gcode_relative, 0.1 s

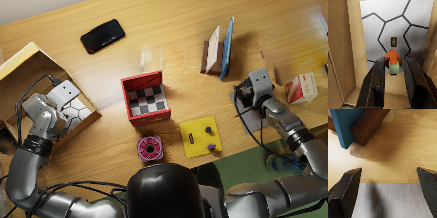R 311 -272 29, 73 17 -67, 23 -97 0, 61. L 293 276 78, 10 4 -99, -79 -60 -10, 17. Camera 97 10 942, 19 -3 -98, -15 -99 0

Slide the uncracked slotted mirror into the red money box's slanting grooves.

T1 G91 G1 X0.7 Y0.5 Z-1.5 A0.0 B0.0 C0.0 S61.6
T2 G91 G1 X0.0 Y0.0 Z0.0 A0.0 B0.0 C0.0 S0.0
